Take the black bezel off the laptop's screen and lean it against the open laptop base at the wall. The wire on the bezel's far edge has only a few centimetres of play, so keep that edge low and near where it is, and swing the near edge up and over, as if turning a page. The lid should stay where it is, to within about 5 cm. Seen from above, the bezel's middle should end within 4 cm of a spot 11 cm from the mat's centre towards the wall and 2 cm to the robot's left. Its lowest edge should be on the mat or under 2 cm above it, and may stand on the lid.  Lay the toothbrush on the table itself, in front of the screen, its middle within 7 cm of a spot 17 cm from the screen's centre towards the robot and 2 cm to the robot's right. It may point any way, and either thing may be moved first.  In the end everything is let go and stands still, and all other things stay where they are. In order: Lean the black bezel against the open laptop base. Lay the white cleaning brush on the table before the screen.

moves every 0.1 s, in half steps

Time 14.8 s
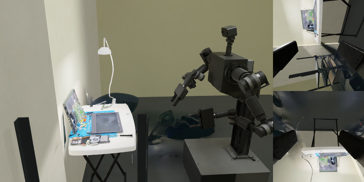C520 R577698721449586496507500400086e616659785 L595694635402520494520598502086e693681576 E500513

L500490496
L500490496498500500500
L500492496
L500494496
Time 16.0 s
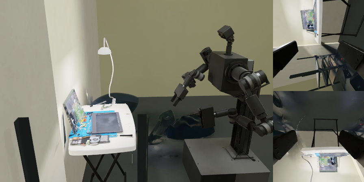C520 R577698722449586496507500400086e616657785 L595693635402521494521598501086e693680576 E500538

E500545
E500508
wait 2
B505500500
B510500500
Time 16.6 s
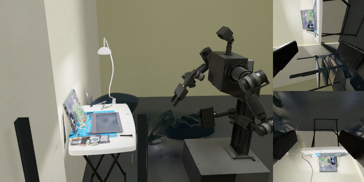C520 R577698722449586496507500400086e615657785 L595693635402521494521598502086e693680576 E500546

B515500500
B518500500
B519501500
B519501500
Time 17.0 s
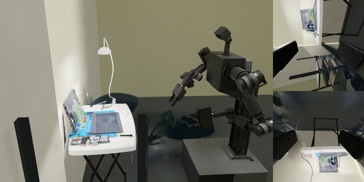C520 R573698721449586496507500400086e611657785 L590693634402521494521598501086e689680576 E500546

B518501500
B518501500
B518501500
B519501500
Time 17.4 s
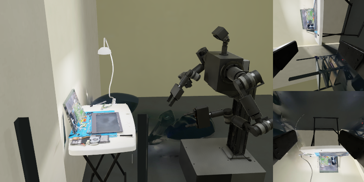C520 R568698721449586496507500400086e606657785 L586693634402521494521598502086e684680576 E500546

B519501500
B519501500
B519501500
B519501500
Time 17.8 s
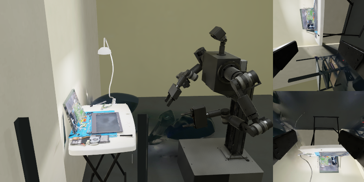C520 R563698721449586496507500400086e601657784 L581693634402521494521598502086e679680575 E500546

B519501500
B519502500
B519502500
B519502500
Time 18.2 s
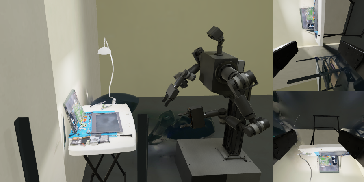C520 R558698720449586496507500400086e597657784 L576693633402521494521598501086e674680575 E500546

B519501500
B519501500
B518501500
B518501500
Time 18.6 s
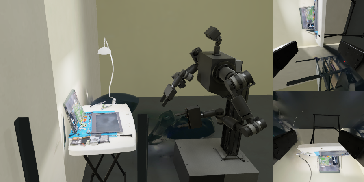C520 R553698720449586496507500400086e592657783 L571693633402521494521598501086e669680574 E500546

B518501500
B519501500
B519501500
B519502500
